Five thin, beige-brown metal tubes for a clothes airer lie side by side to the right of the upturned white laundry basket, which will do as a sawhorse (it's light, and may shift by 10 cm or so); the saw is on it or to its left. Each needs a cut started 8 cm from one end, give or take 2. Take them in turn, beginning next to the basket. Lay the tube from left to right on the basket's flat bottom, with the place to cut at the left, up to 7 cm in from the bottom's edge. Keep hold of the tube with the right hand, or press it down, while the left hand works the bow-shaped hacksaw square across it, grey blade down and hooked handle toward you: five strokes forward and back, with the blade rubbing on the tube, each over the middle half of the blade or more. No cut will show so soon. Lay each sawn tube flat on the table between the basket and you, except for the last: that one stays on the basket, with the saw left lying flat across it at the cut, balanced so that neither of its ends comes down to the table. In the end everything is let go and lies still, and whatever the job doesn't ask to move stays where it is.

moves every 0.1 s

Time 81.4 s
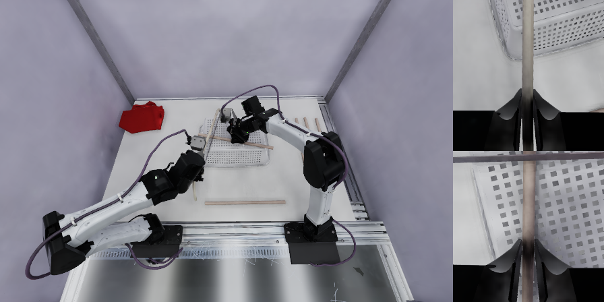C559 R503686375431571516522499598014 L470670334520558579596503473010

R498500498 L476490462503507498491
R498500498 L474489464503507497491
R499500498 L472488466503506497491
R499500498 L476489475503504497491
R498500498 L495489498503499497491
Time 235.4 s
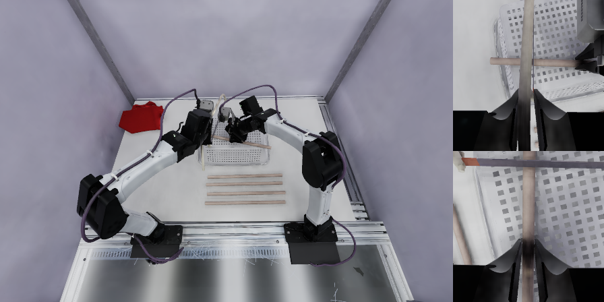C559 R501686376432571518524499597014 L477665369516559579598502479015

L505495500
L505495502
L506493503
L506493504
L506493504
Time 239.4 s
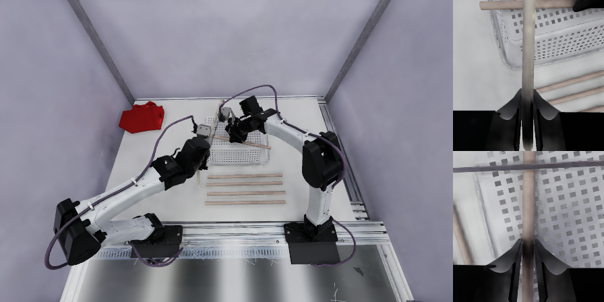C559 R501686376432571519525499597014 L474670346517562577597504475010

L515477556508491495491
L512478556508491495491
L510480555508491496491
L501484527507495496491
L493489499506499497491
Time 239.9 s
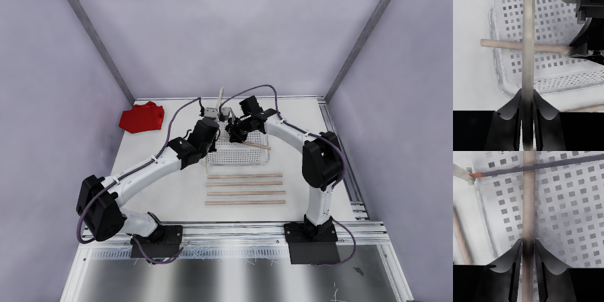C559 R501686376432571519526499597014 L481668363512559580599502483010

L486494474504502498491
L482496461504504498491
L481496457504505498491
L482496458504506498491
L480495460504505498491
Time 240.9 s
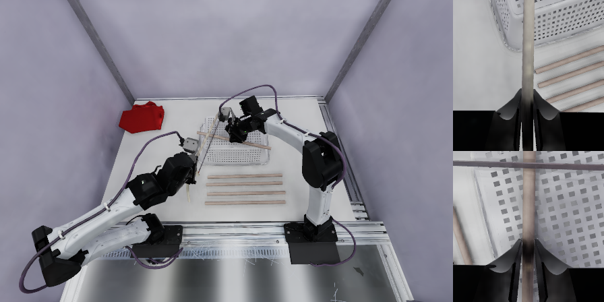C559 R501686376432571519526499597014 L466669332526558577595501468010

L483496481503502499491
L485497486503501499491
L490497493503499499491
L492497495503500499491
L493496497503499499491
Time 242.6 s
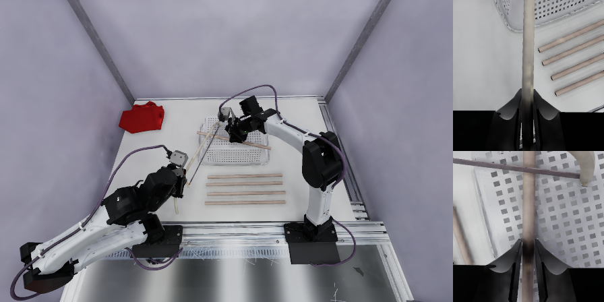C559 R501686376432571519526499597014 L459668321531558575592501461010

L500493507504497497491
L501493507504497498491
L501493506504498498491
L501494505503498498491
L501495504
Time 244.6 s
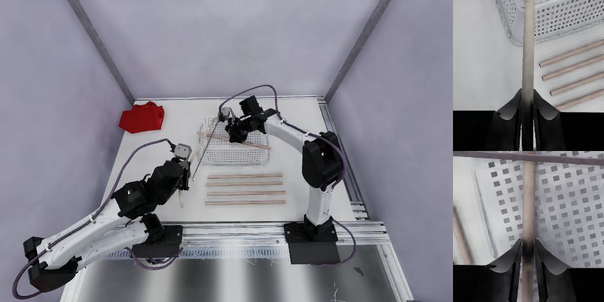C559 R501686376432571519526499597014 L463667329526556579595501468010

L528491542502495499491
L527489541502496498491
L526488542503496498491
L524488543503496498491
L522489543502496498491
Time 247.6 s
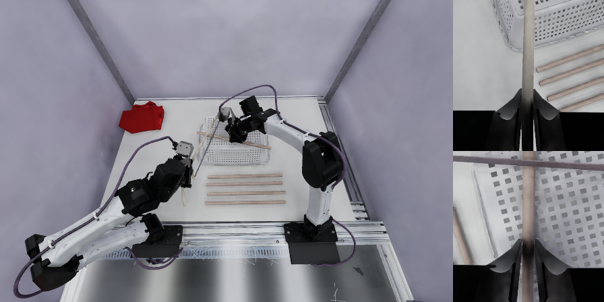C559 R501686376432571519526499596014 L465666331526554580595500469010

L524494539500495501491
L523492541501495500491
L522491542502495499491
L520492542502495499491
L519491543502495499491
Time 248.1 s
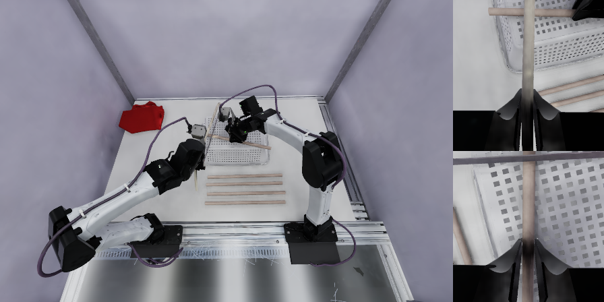C559 R501686376432571519526499596014 L473667347518556581598501478010

L518490545502496499491
L518491545502496499491
L516491546502496499491
L515491546501496500491
L511493533
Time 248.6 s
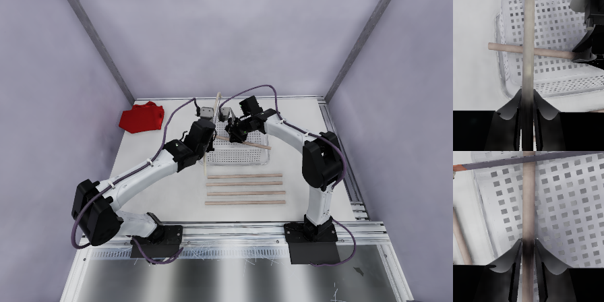C559 R501686376432571519526499596014 L479665365511555583599501487010

L503498504500502500491
L496504476499505500491
L492508459498508501491
L488510449497509502491
L488511446497510502491
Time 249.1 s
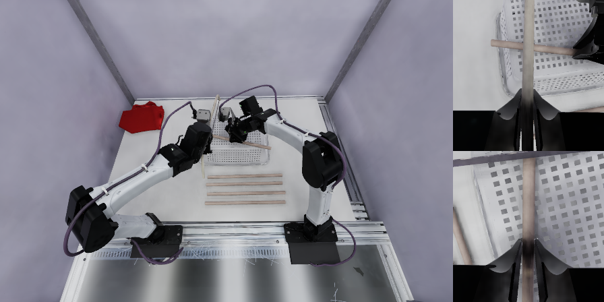C559 R501686376432571519526499596014 L476665359514553584599499484010

L488513446497510503491
L484514447496510503491
L482514448496510504491
L480514449496509504491
L478514451496509505491
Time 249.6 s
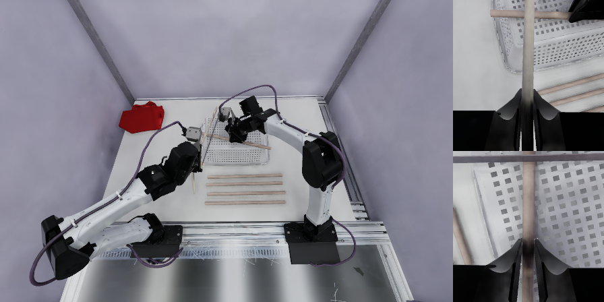C559 R501686376432571519526499596014 L470665341523552582597498475010

L479514455495509505491
L479514462495507505491
L482514468495506506491
L487515473495506506491
L489515477495505506491
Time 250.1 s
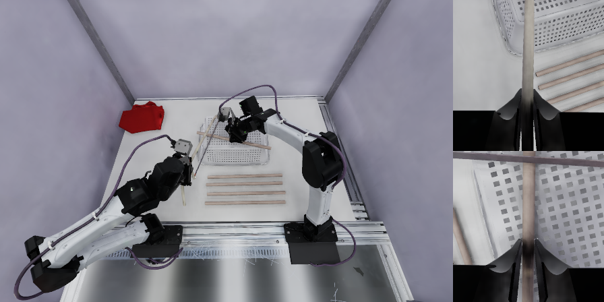C559 R501686376432571519526499596014 L464664330528552581595498469010

L490515481496505505491
L490515483496504505491
L491514484496504505491
L492513484496504505491
L493513485496504505491
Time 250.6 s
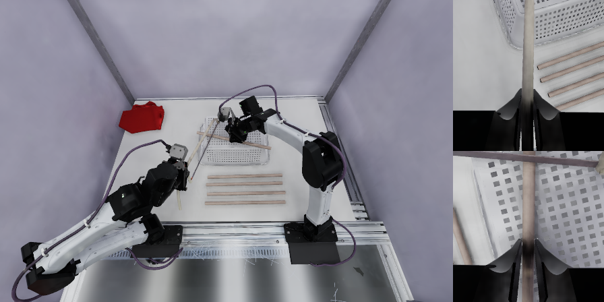C559 R501686376432571519526499596014 L461664327530552580594498467010

L493512485496504505491
L495513488496503505491
L496512491496503505491
L498511494497502504491
L499511495497502504491
L499511495497502504491
L499511495497502504491
L498511495497502504491
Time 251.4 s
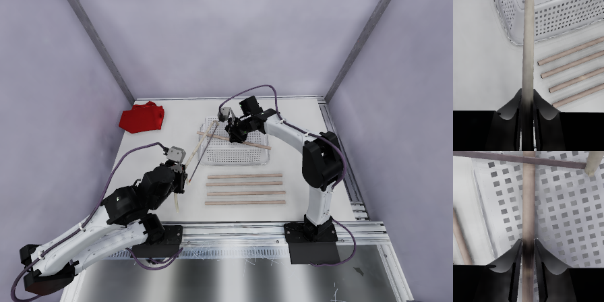C559 R501686376432571519526499596014 L460664324531552580594498465010

L498511495497502504491
L498510495497501503491
L498509496497501503491
L498507496497501503491
L498505497
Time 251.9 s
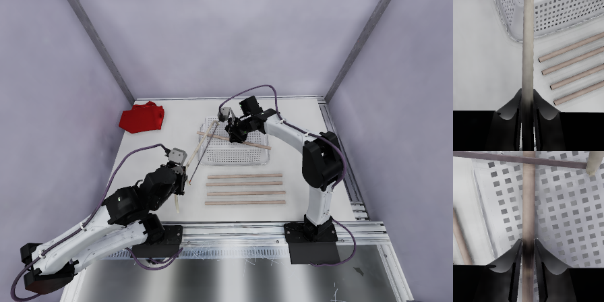C559 R501686376432571519526499596014 L460666324530554579593500464010

L499503498
hold
hold
hold
L501498501
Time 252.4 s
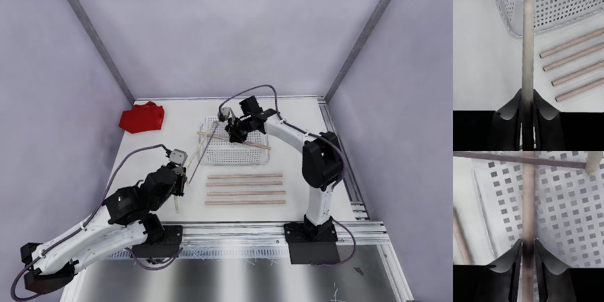C559 R501686376432571519526499596014 L459668323530556577593501463010

L502498502
L502497502
L502497502
L502496502
L502496502
L502496501
L510493514502498498491
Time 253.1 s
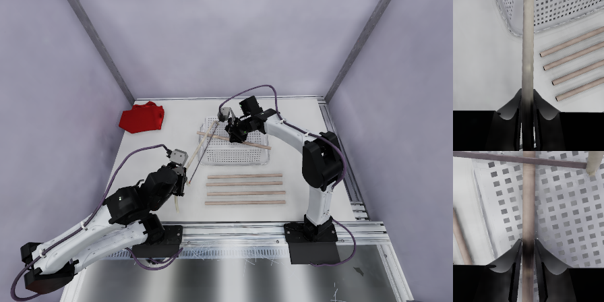C559 R501686376432571519526499596014 L459668323529557577593501463010

L518491526503496498491
L526488537503494497491
L527485543504493497491
L527481546505493495491
L525479546506493495491
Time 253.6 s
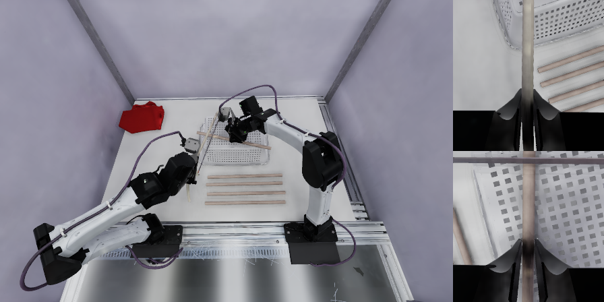C559 R501686376432571519526499596014 L468670335522560577595504470010

L523477548507493494491
L522478549507493495491
L519477549507493495491
L517477551507492495491
L516477552507492496491
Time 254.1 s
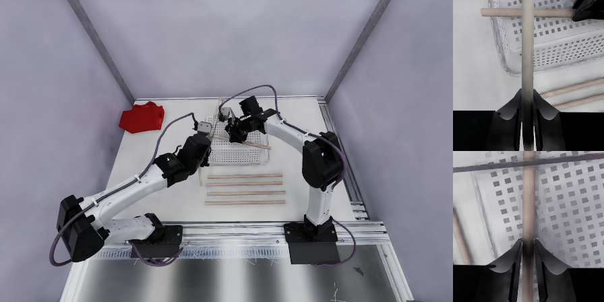C559 R501686376432571520526499596014 L475670349517560578597503477010

L514477553507492496491
L511479549507493496491
L507480545507493497491
L498486517505497498491
L492491491504500499491
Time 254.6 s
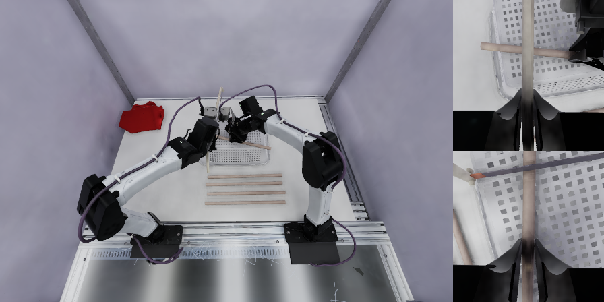C559 R501686376432571520527499596014 L481668364513558581599501484010

L487497471502503499491
L482498458502505499491
L481498453502506500491
L481498453502506500491
L480497455502506500491
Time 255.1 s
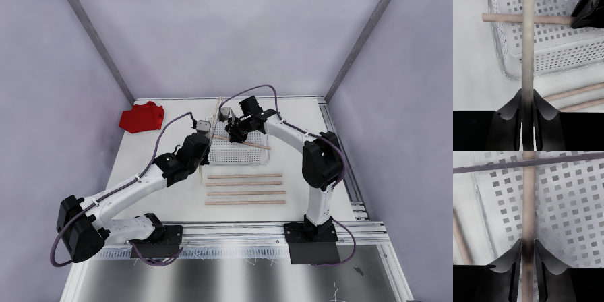C559 R501686376432571520527499596014 L476669351518558580598501478010

L478496457503506499491
L476496459503505499491
L475495460503505499491
L474494461503505500491
L474494462503505500491
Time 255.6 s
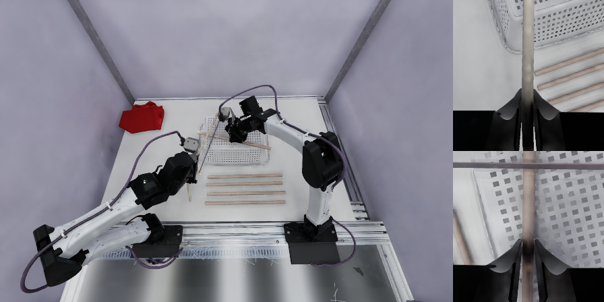C559 R501686376433571520527499596014 L467670332526558577595500468010

L471494463502505500491
L469494464502505500491
L474496475
L492496498502499501491
L509494520503495501491
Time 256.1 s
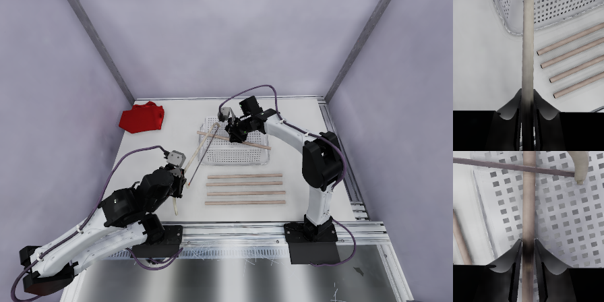C559 R501686376433571520527499596014 L458667321533556576592499461010

L522492535504493500491
L525488543504491499491
L524482547506491497491
L523478548507490495491
L522476550508491495491
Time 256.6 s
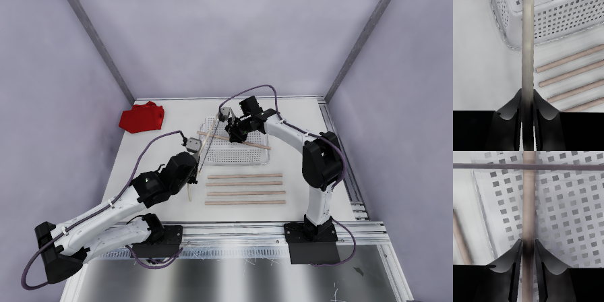C559 R501686376433571520527499596014 L469671335523561576595503469010

L521475551508491495491
L519476551508491495491
L517475552508491495491
L516475553508491495491
L514476554508491496491
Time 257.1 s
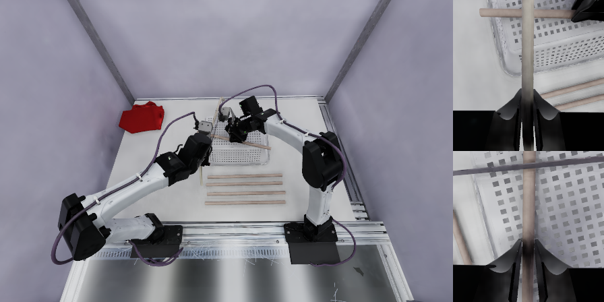C559 R501686376433571520527498596014 L477670352516560578597503478010

L512476554508491496491
L510478554507492496491
L505480541507493497491
L497486513505497498491
L490492485504501499491
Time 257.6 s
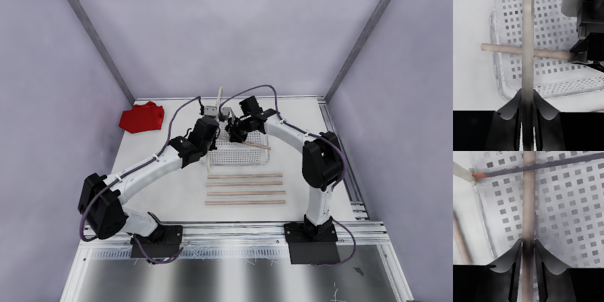C559 R501686377433571520527498596014 L481668365512558581599501484010

L486496468502503499491
L482498457502505499491
L482498453502506500491
L482497454502506499491
L480496455502506499491
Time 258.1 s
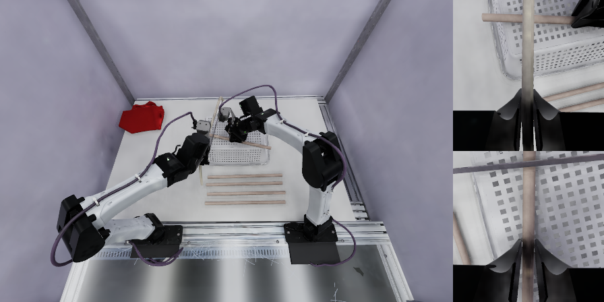C559 R501686377433571520526498596014 L475670349518558579597501477010

L478496457503506499491
L477496458503505500491
L476495459503505500491
L474495461503505500491
L471495462503505500491
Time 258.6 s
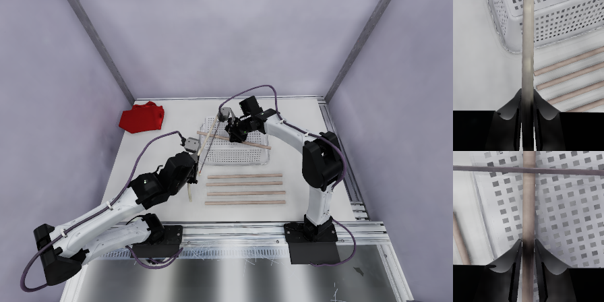C559 R501686377433571520526498597014 L467670332527558577595500467010

L471494466503504500491
L473494469502503500491
L490493494502499500491
L505493516503495500491
L518489534504492499491
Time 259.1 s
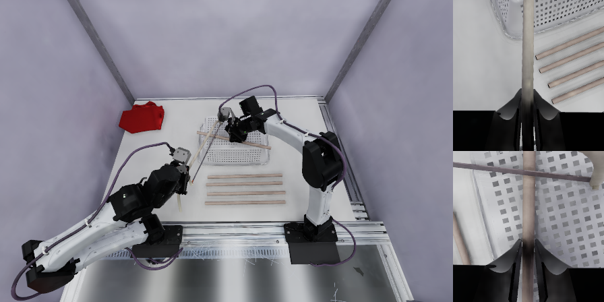C559 R501686377433571520526498597014 L462669325530557576593500463010

L523486544506491499491
L522480547508490496491
L521475549510490495491
L519472551512490494491
L518471552512490495491
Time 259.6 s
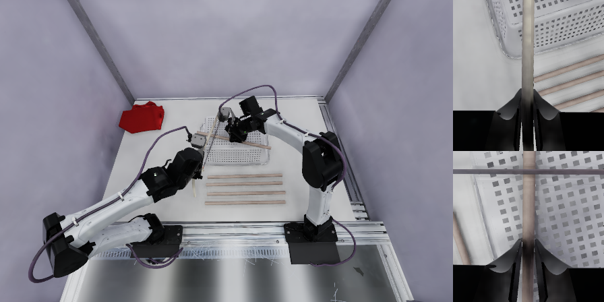C559 R501686377433571520526498597014 L472671339522559577596503471010

L515470551513491494491
L511470542512492495491
L508470538512493495491
L505471534511493496491
L504471533510493496491
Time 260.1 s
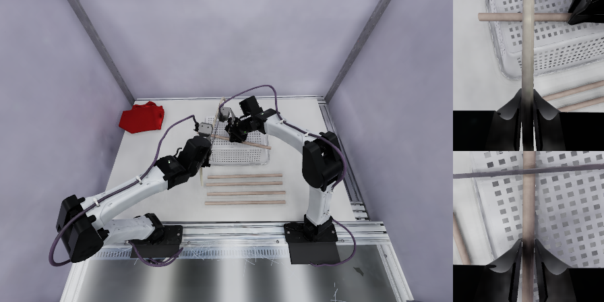C559 R501686377433571520526498596014 L477670351518557580597503476010

L503472531510494496491
L502473528509494496491
L501474525509495496491
L501475523509495497491
L500476522508495497491
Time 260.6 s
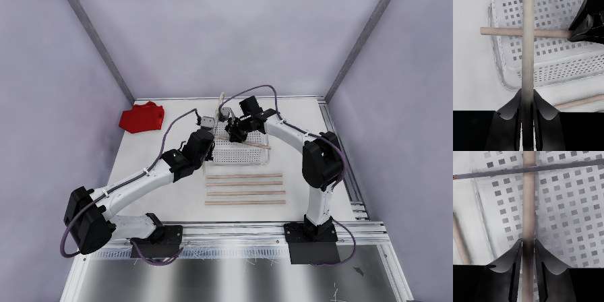C559 R501686377433571520526498596014 L479669356516556582598502479010

L500476521508495497491
L500477521508495497491
L499477518508496497491
L498478515508496497491
L497478513508496497491
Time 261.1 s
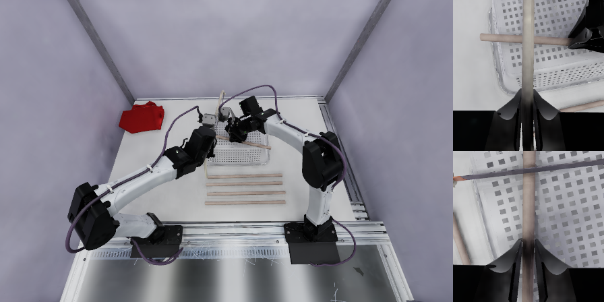C559 R501686377433571520526497596014 L480669359515555582598502480010

L497478513507497497491
L497478513507497497491
L497478513507497497491
L497479511507497497491
L500479509507498497491
L502480507507498497491
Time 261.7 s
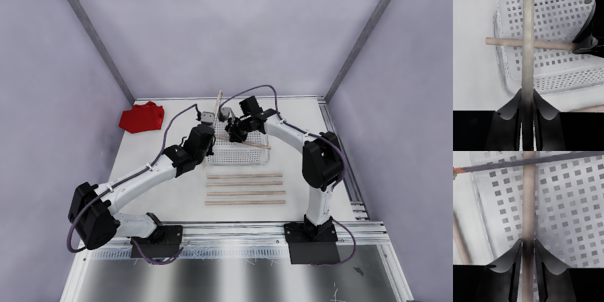C559 R501686377433571520526497596014 L479667361513553584598503482010

L502483505506498497491
L501491501503499498491
L499499497
L499501496
L499502495
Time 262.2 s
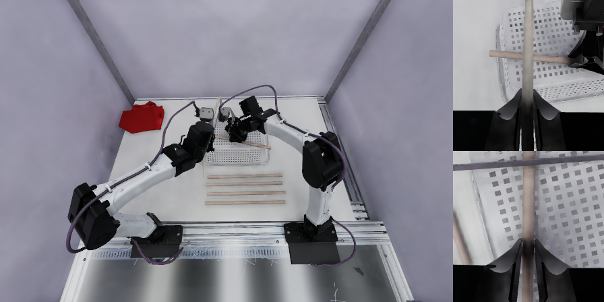C559 R501686377433571520526497596014 L479663363513548587599501484010

L499503495
L499504496
L499505497
L499506497
L499506497
L499506497
L499506497
R501500501 L499506509498502501491
R501500502501501499490 L499506521498504501491
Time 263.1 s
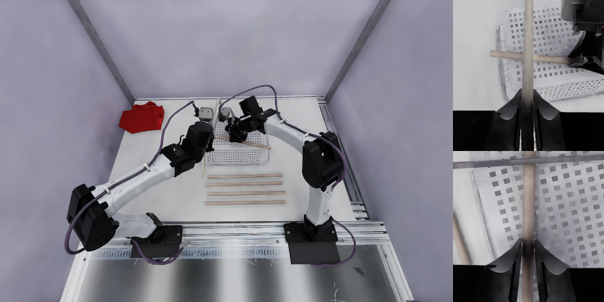C559 R501686377433571520526497596014 L479662363513548587599501484010

R501500502 L500507532498506501491
L502507541499507501491
L505506532500507501491
L508505519500507500491
R501500501501500500533 L509504508500506500491
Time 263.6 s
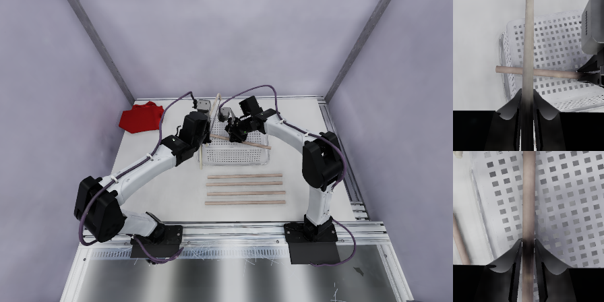C559 R501686377433571520526497596015 L476663372515549586598501482010

R501500501501500500533 L510503506500505500491
R500500500500500500529 L509503506500504500491
R500500500500500500500 L500500500500500500491
R500500500 L500500500
hold
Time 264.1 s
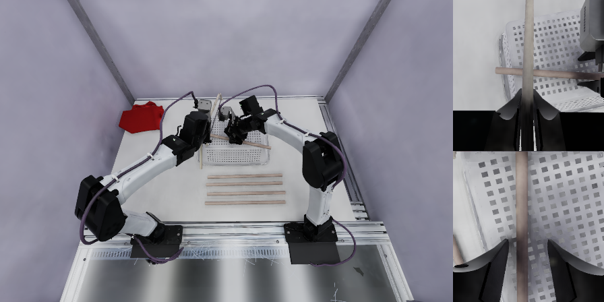C559 R502686379434571523527494596045 L477663373516549586598502481010

hold
hold
hold
hold
hold
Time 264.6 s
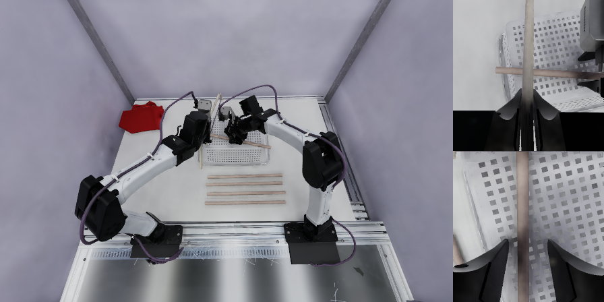C559 R502686379434571523527494596045 L477663373516549586598502481010

hold
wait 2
R500485500 L501500500500501500491
R501470500 L502501500
R501456500 L503501501500502499491
R508446502503503503500 L504502502
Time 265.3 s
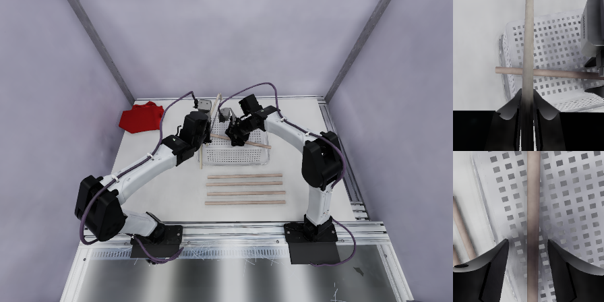C559 R505686375438577516527501596045 L477663373516549586598502481010

R514436506507506506500 L505502502499503499491
R519433507510508508500 L505502503
R526431508512510510500 L505502503
R532433508514513511500 L504502503
R537443505513515511500 L504502503
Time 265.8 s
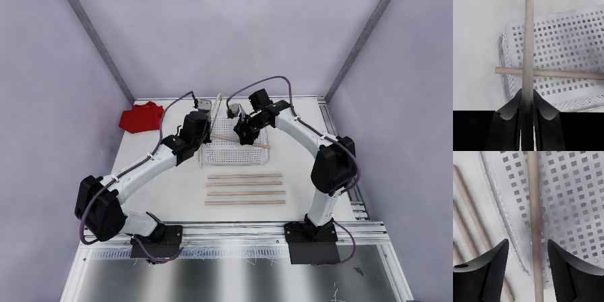C559 R516678370442579519534502594045 L477663373516549585598502480010

R538452503511515510500 L509502502501503505491
R537455505511515510500 L513503501502503510491
R536456506512515510500 L515503500503503516491
R536456506513515510500 L515504498504503519491
R536456505513515510500 L513504497504503521491
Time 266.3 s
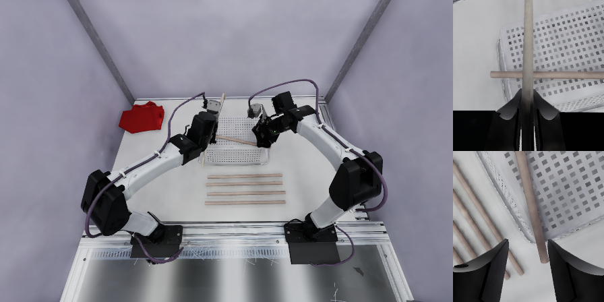C559 R534675365446580527550504587045 L482664373515549586596512477010

R536456506513515509500 L510504497505502522491
R537457505513515509500 L508504497505501523491
R537459504513515508500 L507505497505500524491
R538461503512514508500 L507505497505500524491
R537461503512514508500 L506506497505500524491
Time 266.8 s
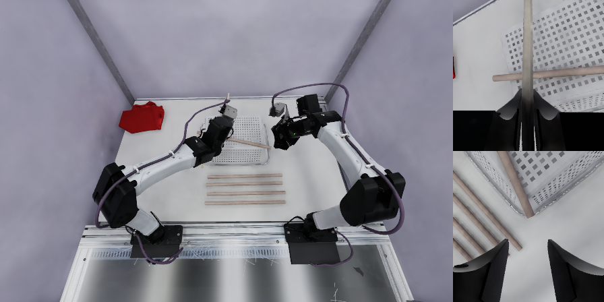C559 R552671361452579537565504576045 L488665372507547588590535474010

R537462503512513508500 L505507497505500524491
R536463501513512507500 L504507497505500524491
R529464502513509507500 L505509496506500527491
R522465505514507506500 L506512496507500530491
R509468509514502506500 L506514496508499532491
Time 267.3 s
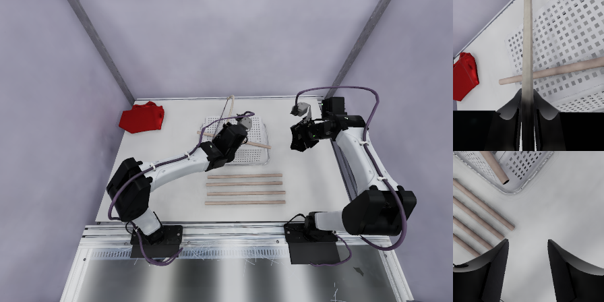C559 R567668358457579543577507564045 L492667371501543590578556472010

R500470511515500505500 L505515496508498533491
R496470513515498504500 L502516496508498533491
R495470514516498504500 L500517496508498533491
R495469515516499504500 L498518495508498534491
R495468516516499504500 L497519494508498534491
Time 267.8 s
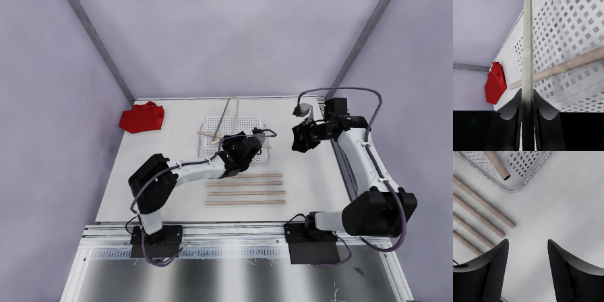C559 R568668356457579543577508563045 L498673370492533594553581476010

R496470516516499504500 L494519493508498533491
R498476517513500503500 L491518492507498531491
R500483517510500502500 L489515492506497527491
R500489514507501500500 L487511492505496521491
R500493510505501500500 L487510492504496519491
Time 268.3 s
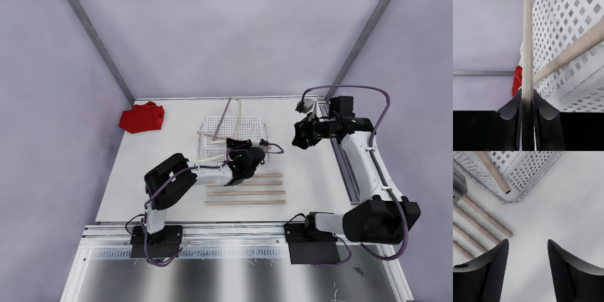C559 R567662359453572551576503565045 L501679370488522597528594482010

R501496507 L486510491504496519491
R500498503 L487511491504495520491
L487511490505495521491
L486509490504495518491
R501502499 L485506490503495514491
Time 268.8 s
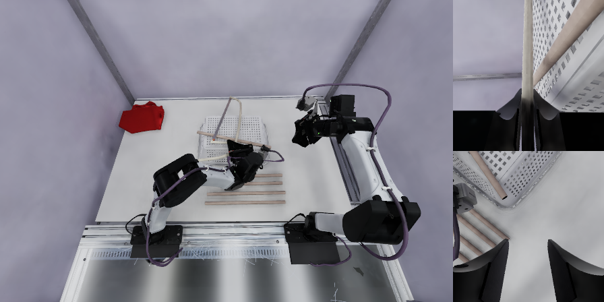C559 R567660361454570554577501564045 L501682370488516598512598486010

R501503499 L485503490502494510491
R501503499 L486502490501494507491
R500503498 L486502490501493506491
R501503499 L485503490501494506491
R501503499 L486503491501494506491
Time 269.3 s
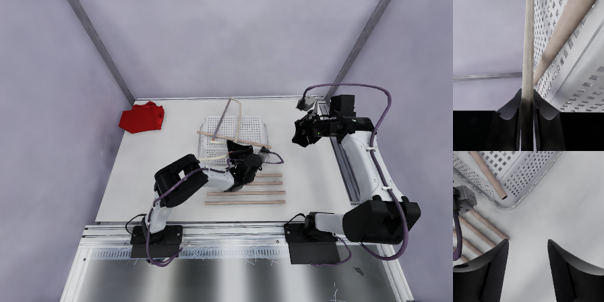C559 R567660361454570554577501564045 L500682369487514598508599487010

R501503499 L487503493501494505491
R501503499 L490501496500495504491
R501502499 L493501498500496502491
R501502499 L496501499
R501502499 L498502500
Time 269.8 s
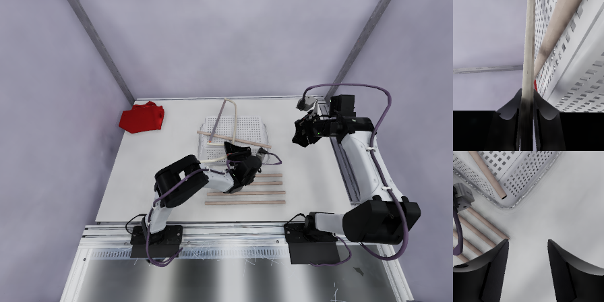C559 R567660361454570554577501564045 L497682368481512598506599489010

R501502499 L500502501
R500502499 L500502501
R500502499 L500502501
R500502498 L501502501
L501502500
L501502500
L501502500
